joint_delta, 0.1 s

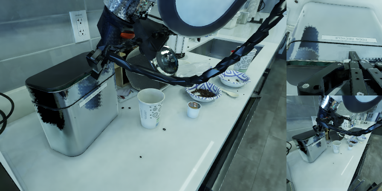R joints 23 10 22 -119 -12 158 9, 492 489 215, 36 35 -86, -69 72 0, 0. Camera 86 569 408, 74 -39 -54, -46 -89 1

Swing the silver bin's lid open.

R495487508543525450480500
